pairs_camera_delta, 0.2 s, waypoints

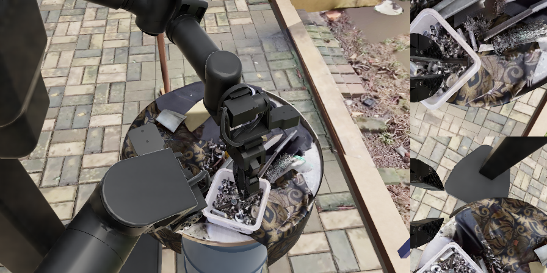R -81 164 704, -17 38 91, 88 -36 32, 45. L 99 129 855, 9 76 64, 44 55 -71, 22. Camera 824, 0 -64 -77

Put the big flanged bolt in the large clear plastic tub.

R: position x=+0 y=+0 z=+0 rotation rx=+0.0 ry=+0.0 rz=-0.1 grip=-1 | L: position x=+0 y=+20 z=+3 rotation rx=+0.6 ry=+0.7 rz=+1.1 grip=-22
